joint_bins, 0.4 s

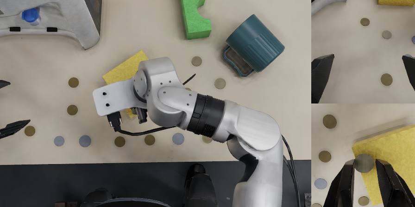R joints -89 -23 67 4 10 56 72, 263 35 71, -9 25 -96, 95 33 -1, 24. L joints -9 63 16 14 -23 16 -80, 255 267 78, 39 -66 -64, -82 -56 7, 85. Camera 138 -15 852, 16 1 -99, 5 -100 0

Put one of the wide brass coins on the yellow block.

123 131 136 139 140 118 120 40 128 128 128 128 128 128 128 255
